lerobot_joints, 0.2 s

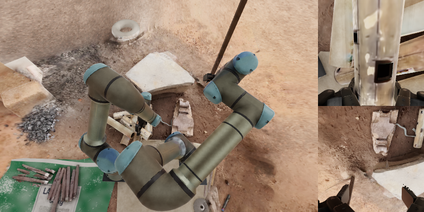R joints 44 -126 112 -96 -71 -40, 373 -300 610, 46 0 -89, 3 100 2, 87. L joints 53 -60 132 -132 -101 84, 282 123 95, -50 14 -86, 75 -42 -51, 61. Camera -175 -24 1287, 50 1 -87, 3 -100 1
{"right_j1.pos": 44.2, "right_j2.pos": -126.2, "right_j3.pos": 111.7, "right_j4.pos": -95.8, "right_j5.pos": -71.4, "right_j6.pos": -40.0, "right_grip.pos": 100, "left_j1.pos": 53.3, "left_j2.pos": -60.1, "left_j3.pos": 131.6, "left_j4.pos": -131.9, "left_j5.pos": -101.2, "left_j6.pos": 84.5, "left_grip.pos": 69}

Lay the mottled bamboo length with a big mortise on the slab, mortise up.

{"right_j1.pos": 44.2, "right_j2.pos": -126.2, "right_j3.pos": 111.7, "right_j4.pos": -95.8, "right_j5.pos": -71.4, "right_j6.pos": -40.0, "right_grip.pos": 100, "left_j1.pos": 53.4, "left_j2.pos": -67.1, "left_j3.pos": 130.9, "left_j4.pos": -124.6, "left_j5.pos": -101.1, "left_j6.pos": 84.0, "left_grip.pos": 24}
